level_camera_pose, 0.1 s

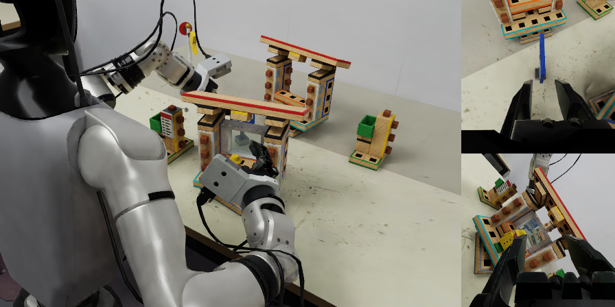R 22 387 573, -19 -5 98, 54 -84 6, 49. L -12 438 839, 64 71 31, 43 0 -90, 28. Camera 541, 0 55 83, 100 0 0
R506597393481495598554416506049 L497610460564571531543500410028

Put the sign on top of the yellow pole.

R506597393481495598554416506050 L501614462564571531543500410028
